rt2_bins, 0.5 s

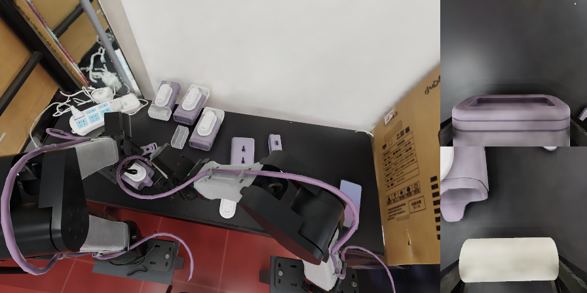R 217 187 28, 27 48 -84, 87 -50 0, 62. L 241 352 29, 19 39 -90, 91 -42 1, 72. Camera -12 6 717, 45 6 -89, 13 -99 0

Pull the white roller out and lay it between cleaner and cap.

0 128 128 128 127 128 127 198 128 128 128 128 129 129 166
